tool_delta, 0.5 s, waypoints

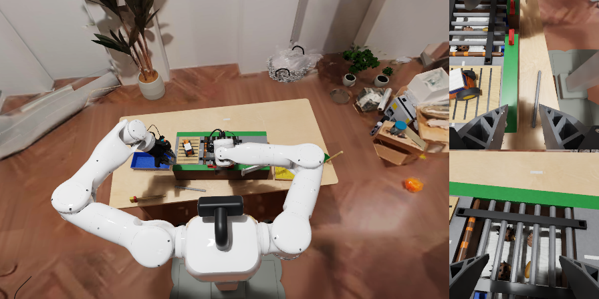R -34 1087 660, -5 81 58, 100 0 9, 72. L -255 1031 568, 50 87 -1, -1 0 -100, 28. Camera 1273, -2 86 52, 100 2 0

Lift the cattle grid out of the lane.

R503487504494500509501 L500500500500500500501
